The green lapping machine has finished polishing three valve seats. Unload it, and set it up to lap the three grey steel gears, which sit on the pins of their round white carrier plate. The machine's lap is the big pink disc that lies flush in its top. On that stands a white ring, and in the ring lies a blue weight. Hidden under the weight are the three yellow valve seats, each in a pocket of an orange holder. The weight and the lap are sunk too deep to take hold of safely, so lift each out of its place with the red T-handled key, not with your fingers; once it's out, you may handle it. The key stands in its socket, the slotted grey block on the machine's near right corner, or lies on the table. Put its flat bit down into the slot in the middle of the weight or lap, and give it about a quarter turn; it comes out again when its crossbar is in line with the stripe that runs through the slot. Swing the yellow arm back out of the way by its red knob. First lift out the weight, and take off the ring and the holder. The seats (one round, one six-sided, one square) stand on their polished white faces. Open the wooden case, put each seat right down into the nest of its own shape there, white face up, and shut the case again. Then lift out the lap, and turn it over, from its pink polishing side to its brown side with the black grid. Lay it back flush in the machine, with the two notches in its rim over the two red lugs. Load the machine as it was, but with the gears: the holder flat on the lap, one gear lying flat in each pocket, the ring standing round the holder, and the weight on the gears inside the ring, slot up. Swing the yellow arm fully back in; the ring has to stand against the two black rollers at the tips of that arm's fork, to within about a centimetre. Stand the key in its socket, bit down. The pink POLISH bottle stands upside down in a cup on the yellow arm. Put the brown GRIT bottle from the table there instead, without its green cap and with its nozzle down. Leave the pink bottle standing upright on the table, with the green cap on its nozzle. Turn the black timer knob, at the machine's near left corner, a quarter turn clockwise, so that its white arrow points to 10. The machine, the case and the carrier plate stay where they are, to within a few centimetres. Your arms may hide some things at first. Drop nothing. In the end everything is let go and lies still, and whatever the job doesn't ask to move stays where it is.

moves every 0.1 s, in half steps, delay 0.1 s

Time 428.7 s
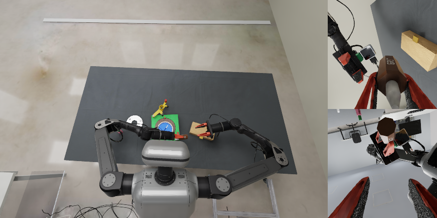C569 R551733302402512483514476404050 L533745294593536498466590526030

L502498493
L501500496
L501500496
L501500496
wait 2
R496518495492496500500
R486560485472486506500
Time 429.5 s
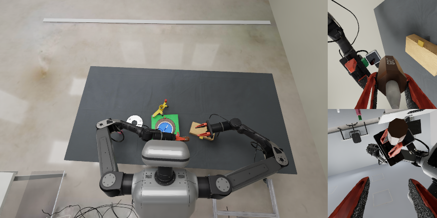C569 R551733302402512483514476404050 L533745294593536497466590527030

R475596472456480512500
R470592467458482514500
R476554473475488509500
R488520487490496503500
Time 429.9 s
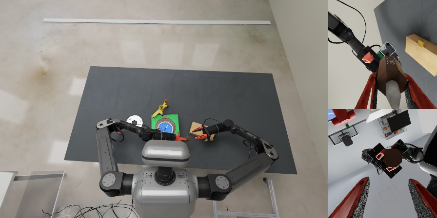C569 R548746299404501472525458413050 L533745294593536497466590527030

R495504497
hold
hold
R490500493
R480500489
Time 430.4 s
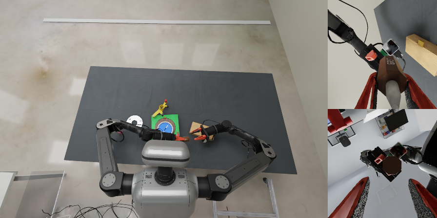C569 R547747298404500471526456414050 L533745294593536497466590527030

R475500486499500502500
R478500488
R483502490
R485500492
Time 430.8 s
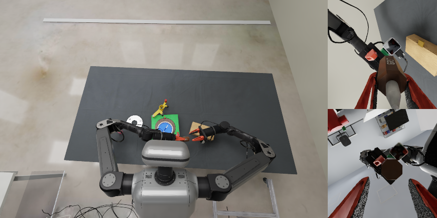C569 R544747296404499472526456414050 L533745294593536497466590527030

R483502490
R482500488
R483500490498500501500
R485502492
